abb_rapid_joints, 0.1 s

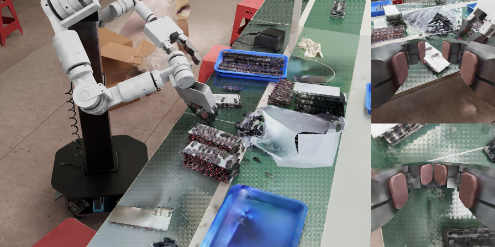R joints 118 -46 -99 -86 66 85 -40, 522 -379 11, 35 37 -86, 71 -71 -1, 12. L joints -81 -102 160 -113 28 59 -13, 491 -157 171, 58 -67 -46, -77 -64 -4, 44. Torso joints 329. Base. Camera 202 -2036 1131, 11 82 -56, 99 -13 0
T_ROB_R: MoveAbsJ [117.8,-46.1,-99.3,-86.0,66.2,85.0,-40.4], vmax, fine, tool0;
T_ROB_R: g_MoveTo 11.9;
T_ROB_L: MoveAbsJ [-81.1,-101.6,160.1,-113.4,28.1,59.4,-12.9], vmax, fine, tool0;
T_ROB_L: g_MoveTo 44.1;
Set_torso [329.5];
Set_base [0.0,0.0,0.0];

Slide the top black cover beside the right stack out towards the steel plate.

T_ROB_R: MoveAbsJ [120.5,-45.5,-100.6,-81.3,69.6,87.1,-49.6], vmax, fine, tool0;
T_ROB_R: g_MoveTo 11.6;
T_ROB_L: g_MoveTo 47.0;
Set_base [0.0,0.0,0.1];
